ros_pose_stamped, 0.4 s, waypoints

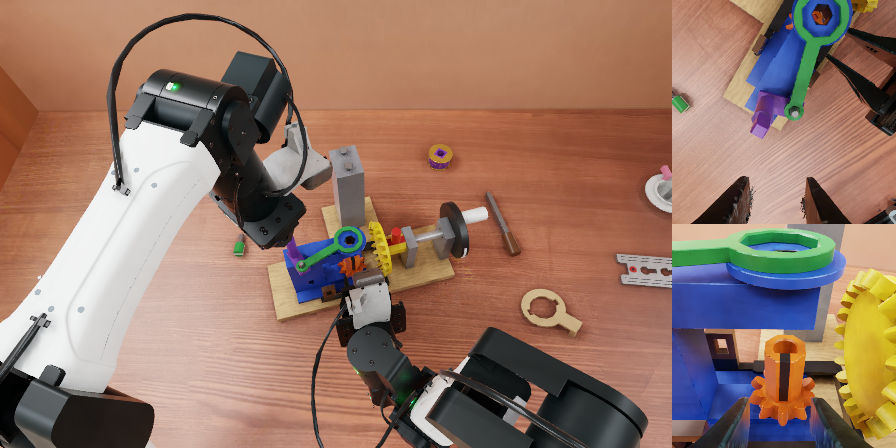R 329 30 78, 93 27 -25, 28 -96 1, 30. L 329 130 246, 9 -11 -99, -67 -74 3, 26. Camera 54 8 754, 49 8 -87, 5 -100 -6
right_pose: {position: {x: 0.3288, y: 0.0297, z: 0.0784}, orientation: {x: -0.782, y: -0.117, z: -0.607, w: 0.082}}
right_gripper: {position: 0.0298}
left_pose: {position: {x: 0.3286, y: 0.1298, z: 0.2463}, orientation: {x: 0.932, y: -0.356, z: 0.061, w: 0.037}}
left_gripper: {position: 0.0258}

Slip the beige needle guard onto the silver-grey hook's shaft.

right_pose: {position: {x: 0.3273, y: 0.0293, z: 0.0790}, orientation: {x: -0.782, y: -0.116, z: -0.607, w: 0.082}}
right_gripper: {position: 0.0289}
left_pose: {position: {x: 0.3261, y: 0.2273, z: 0.2049}, orientation: {x: 0.928, y: -0.348, z: -0.074, w: -0.107}}
left_gripper: {position: 0.0266}
